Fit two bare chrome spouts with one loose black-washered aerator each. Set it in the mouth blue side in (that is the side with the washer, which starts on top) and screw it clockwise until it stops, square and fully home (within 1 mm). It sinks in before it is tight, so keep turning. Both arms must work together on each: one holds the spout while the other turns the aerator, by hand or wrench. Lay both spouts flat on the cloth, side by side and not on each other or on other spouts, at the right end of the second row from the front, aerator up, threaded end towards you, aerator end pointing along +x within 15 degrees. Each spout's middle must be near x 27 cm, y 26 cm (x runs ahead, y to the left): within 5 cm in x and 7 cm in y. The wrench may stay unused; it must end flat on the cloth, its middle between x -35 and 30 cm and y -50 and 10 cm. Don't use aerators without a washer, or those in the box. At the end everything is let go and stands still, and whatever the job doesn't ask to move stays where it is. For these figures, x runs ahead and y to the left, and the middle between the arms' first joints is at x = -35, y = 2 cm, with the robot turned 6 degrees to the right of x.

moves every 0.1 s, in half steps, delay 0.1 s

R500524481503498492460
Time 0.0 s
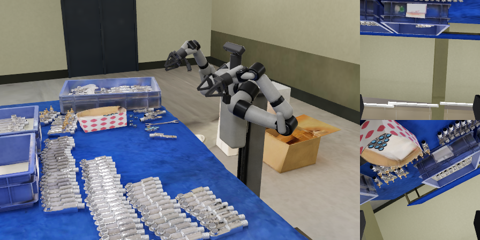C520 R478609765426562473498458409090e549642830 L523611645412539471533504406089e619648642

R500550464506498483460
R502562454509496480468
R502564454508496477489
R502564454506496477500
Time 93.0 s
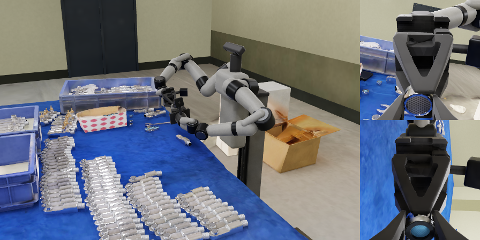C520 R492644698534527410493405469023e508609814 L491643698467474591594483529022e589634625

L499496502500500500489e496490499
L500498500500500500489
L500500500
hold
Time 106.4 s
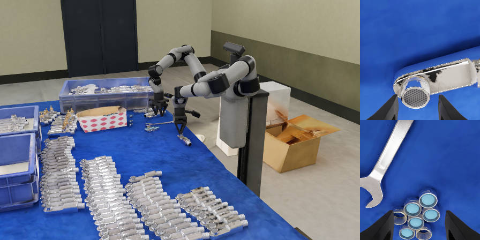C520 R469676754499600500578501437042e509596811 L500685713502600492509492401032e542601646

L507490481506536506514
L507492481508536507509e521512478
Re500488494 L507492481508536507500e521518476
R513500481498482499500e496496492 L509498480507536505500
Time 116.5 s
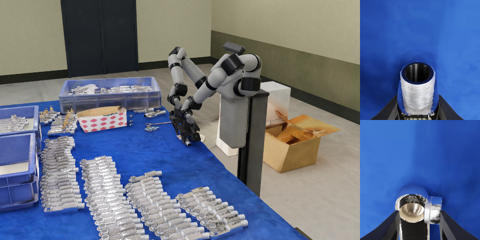C520 R500689713504600491593500537033e496594782 L508691691489596527408501460028e556581649

L470500483
L474500484
L478500486
L484498492
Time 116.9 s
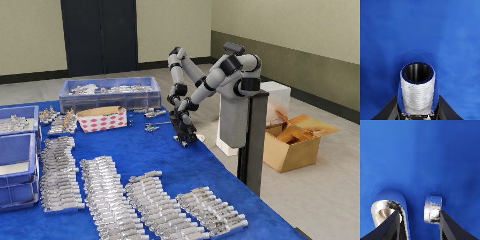C520 R500689713504600491593500537033e496594782 L503691688489596527408501460028e555582650

L488500491
L485498488e487482531
L481498487e487486529
L486498491e493496512
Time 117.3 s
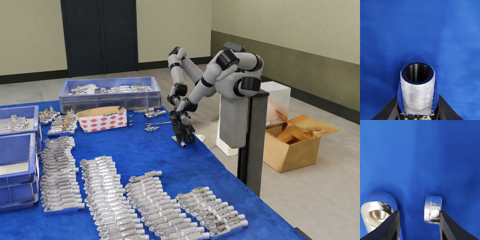C520 R500689713504600491593500537033e496594782 L501691687488595527408500460028e551578657

L488500491
L490500492e495498509
L489500494e497500503
L491498495
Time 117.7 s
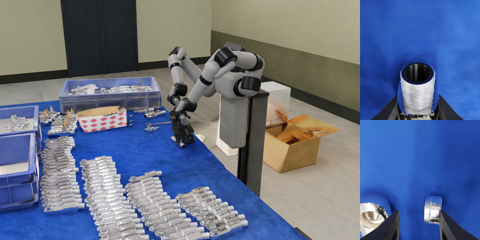C520 R500689713504600491593500537033e496594782 L500691686488596527408499460028e550576660

L495500496
L495500496
L495500496
L497500497
hold
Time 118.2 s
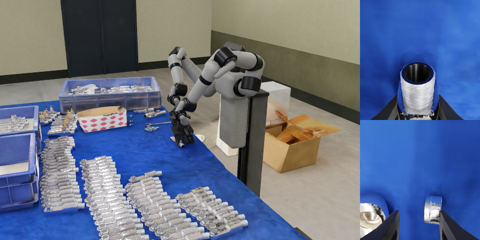C520 R500689713504600491593500537033e496594782 L500691686487596526408499460028e550576660

hold
R499500497 L498500499500500500490
R497502497
R494502498
R491500497
R489500496
R489502494
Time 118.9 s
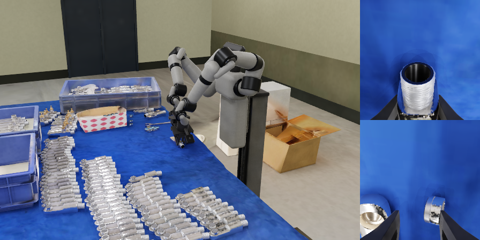C520 R499689712504600491593500537033e496594781 L499691686487596526408499460028e550576661

R491502495
R491500495
R492498497
R494496498
